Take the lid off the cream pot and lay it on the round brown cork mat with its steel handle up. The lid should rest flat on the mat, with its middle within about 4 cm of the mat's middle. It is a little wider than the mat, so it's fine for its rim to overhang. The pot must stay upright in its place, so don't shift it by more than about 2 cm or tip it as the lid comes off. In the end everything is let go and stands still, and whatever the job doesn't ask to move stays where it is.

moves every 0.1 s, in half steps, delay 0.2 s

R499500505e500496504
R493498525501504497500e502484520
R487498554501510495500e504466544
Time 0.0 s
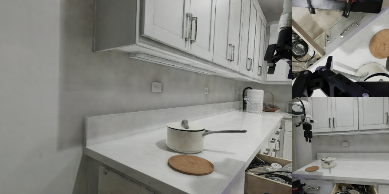C503 R620490417487599503403488480087e647448300

R474498588501516490500e504444576
R462500623501520486500e503422614
R442502653502522483500e495408648
R420512679503524482500e485402679
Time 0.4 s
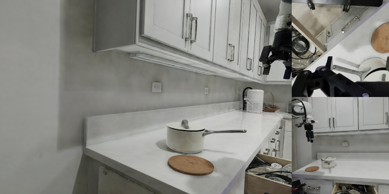C503 R618490424489599506402490485087e648445304

R397526695503524482500e468408702
R373542701506524483500e449420718
R350560701507522484500e431438726
R331576693509520488500e414460724
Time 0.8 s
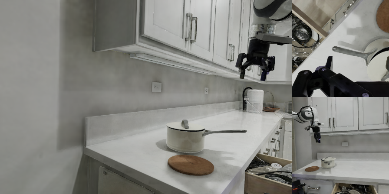C503 R607493446496599512400497496087e647434324

R318590677511518491500e402482715
R312602658512516493500e395504700
R316606633511514496500e392520679
R325604609511512499500e396532653
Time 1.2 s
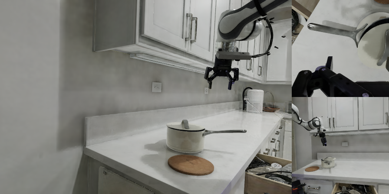C503 R582505471502598519400501505087e637428352

R347594587510510501500e407538627
R377574568508506502500e424538596
R419548551507506501500e445530566
R457520538504504500500e465520540
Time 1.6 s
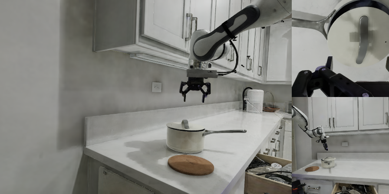C503 R557522484503597523400501510087e624430372

R483500530
R493490525
R498488520
R497492515
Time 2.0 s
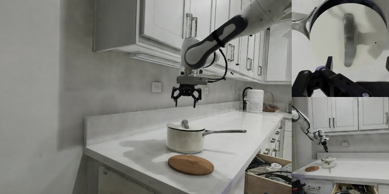C503 R549527487502597524401500511087e619433378

R496494514
R497496511
R498500508
R500502504
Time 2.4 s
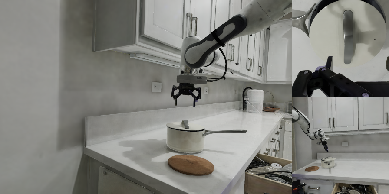C503 R549526488502597526401499511087e619433379

hold
hold
R502498496
R502498496
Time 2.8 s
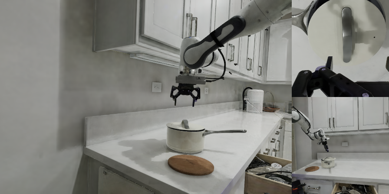C503 R548526490503597526401500511087e618434380

R502498496
R502498496
hold
hold
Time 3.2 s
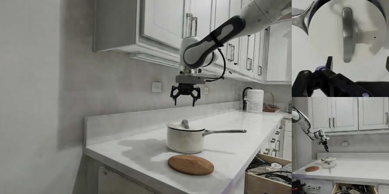C503 R549526490503597526401500512087e618434380

hold
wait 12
R505514504500498500494
R509526511500498500494
R514546520500496500486
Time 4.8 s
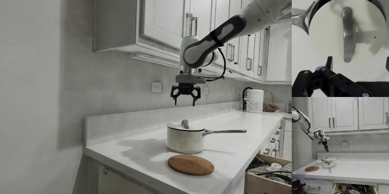C503 R549526489503597526401500512086e618434380

R517562530500494500491
R514580536503492501482
R511590540503490501489
R505590534504490502486
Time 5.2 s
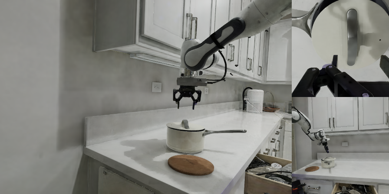C503 R551530490504597524401502512070e617434381

R500582528504492502495
R497568523504494502500
R495554519504494502500
R496538516504496502500
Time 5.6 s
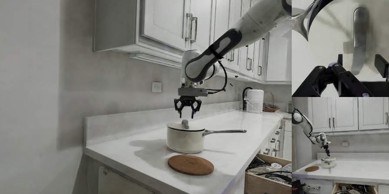C503 R553542492504597524400502510056e615436385

R496526516503496505500
R497518515503498505500
R496514514
R496512514
